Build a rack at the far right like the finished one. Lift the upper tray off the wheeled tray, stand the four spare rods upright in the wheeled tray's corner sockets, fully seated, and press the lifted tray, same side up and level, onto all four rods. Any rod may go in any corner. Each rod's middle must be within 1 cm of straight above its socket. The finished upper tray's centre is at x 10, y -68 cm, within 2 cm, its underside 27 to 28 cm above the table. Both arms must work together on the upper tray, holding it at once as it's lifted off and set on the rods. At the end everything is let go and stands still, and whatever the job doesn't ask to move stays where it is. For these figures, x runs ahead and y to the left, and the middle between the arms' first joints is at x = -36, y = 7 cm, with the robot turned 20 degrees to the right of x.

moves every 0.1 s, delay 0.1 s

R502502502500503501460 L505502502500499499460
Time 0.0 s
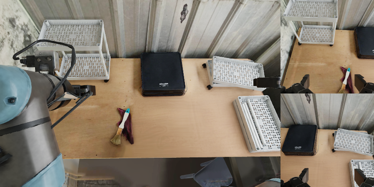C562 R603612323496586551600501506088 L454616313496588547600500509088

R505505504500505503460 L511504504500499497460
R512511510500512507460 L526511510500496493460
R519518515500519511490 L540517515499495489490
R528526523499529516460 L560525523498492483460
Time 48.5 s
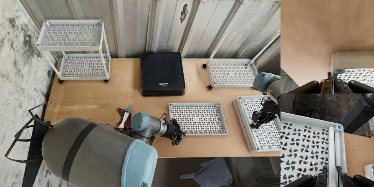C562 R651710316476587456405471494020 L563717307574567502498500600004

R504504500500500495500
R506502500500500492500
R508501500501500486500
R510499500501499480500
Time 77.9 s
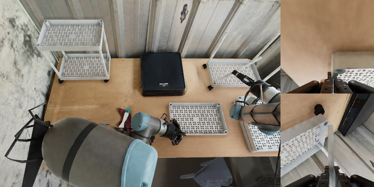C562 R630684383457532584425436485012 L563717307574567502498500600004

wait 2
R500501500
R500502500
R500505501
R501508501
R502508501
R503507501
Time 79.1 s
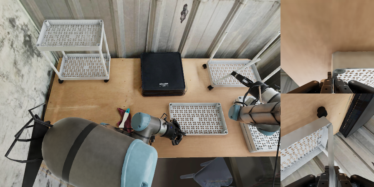C562 R630687384456532584425436485012 L563717307574567502498500600004

R491493499504500484490
R483488497505500477490
R478486496505500471490
R474486495506500468490
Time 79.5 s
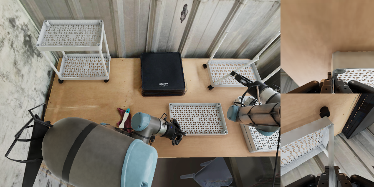C562 R629686383460534585418445484012 L563717307574567502498500600004

R473488495506500468490
R473490494506500469490
R474492494505500471490
R474495494505500473490
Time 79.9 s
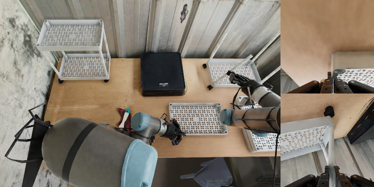C562 R622683382470539587407469481012 L563717307574567502498500600004

R475497495504500475490
R476499495504500476490
R481501496504500481490
R486502497503500486490
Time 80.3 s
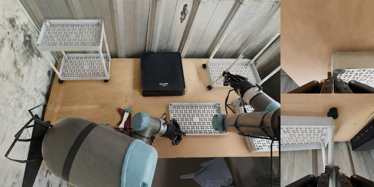C562 R616683381478541588402490481012 L563717307574567502498500600004

R491503498502500491490
R495503499502500494490
R497503500501500497490
R499503500
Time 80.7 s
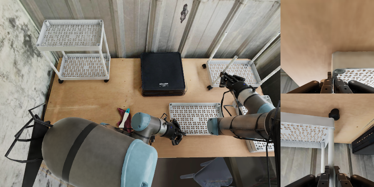C562 R613684380482541589402499480012 L563717307574567502498500600004

hold
hold
hold
hold
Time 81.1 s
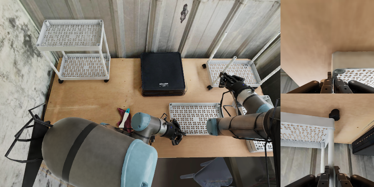C562 R613684380482541590402500480012 L563717307574567502498500600004

R500501500500500500518
R500501500500500500518
R500500500500500500518
R500500500499500500518
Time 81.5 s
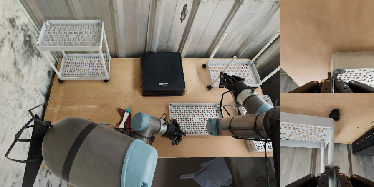C562 R613684380482541590402501480013 L563717307574567502498500600004

R500500500499500500516
hold
R500498500
R500497500
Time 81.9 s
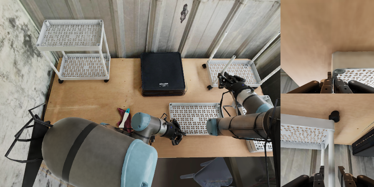C562 R613685380482542589402500480030 L563717307574567502498500600004

R500498500
hold
hold
hold
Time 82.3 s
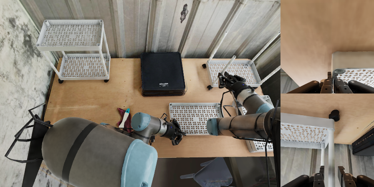C562 R613684380482541589402500480030 L563717307574567502498500600004

hold
R500500498
R501500496
R502501486
R504501477
R507506459496502500500
R509512443492503499500
R510524426483506498500
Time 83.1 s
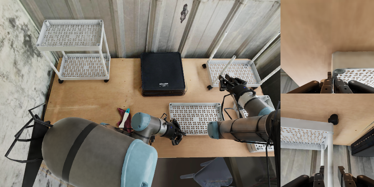C562 R614685375483542589402500481030 L563717307574567502498500600004

R510535414475509498500
R509545407468511497500
R508553403464512497500
R508553411466512497500
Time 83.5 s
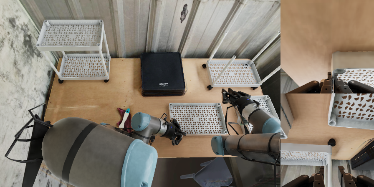C562 R616692356489558581401499487030 L563717307574567502498500600004

R507551419469511497500
R506541438476508498500
R504532454482506498500
R503521471488504499500
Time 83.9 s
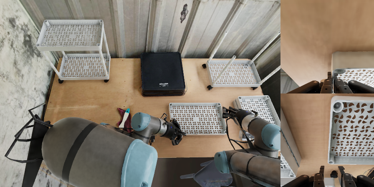C562 R618703337497577564400499496030 L563717307574567502498500600004

R502512483493502499500
R501507491496501500500
R500503495
R500502498
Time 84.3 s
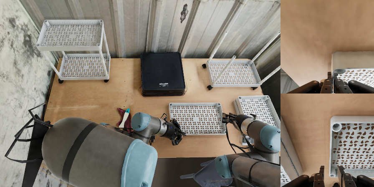C562 R619707332499581558400500499030 L563717307574567502498500600004

hold
hold
hold
hold
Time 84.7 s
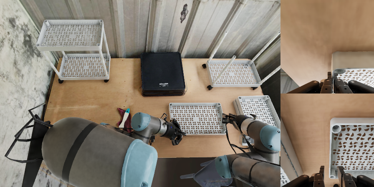C562 R619708331499582557400500499030 L563717307574567502498500600004

hold
R500505500
R500509501
R500517501
R500524501
R500527501
R500527500
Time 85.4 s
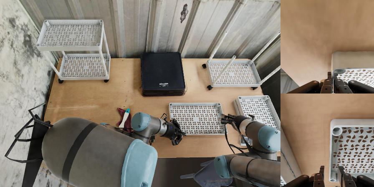C562 R619711332499582557400500499030 L563717307574567502498500600004

R500523500
R500519500
R500513500
R500509499
